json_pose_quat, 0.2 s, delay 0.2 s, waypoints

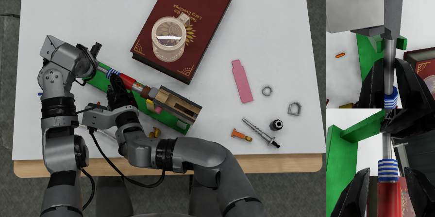R 344 98 122, 87 33 -37, 46 -27 84, 40. L 393 146 118, 27 -7 -96, 83 -48 27, 13. Camera 125 -11 952, 18 -1 -98, -4 -100 0
{"right": {"position": [0.344, 0.098, 0.122], "rotation": [0.214, 0.606, 0.564, 0.519], "gripper": 0.040}, "left": {"position": [0.393, 0.146, 0.118], "rotation": [0.101, 0.854, 0.500, 0.102], "gripper": 0.013}}

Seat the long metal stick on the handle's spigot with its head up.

{"right": {"position": [0.346, 0.100, 0.123], "rotation": [0.215, 0.604, 0.561, 0.523]}, "left": {"rotation": [0.098, 0.855, 0.500, 0.100], "gripper": 0.000}}
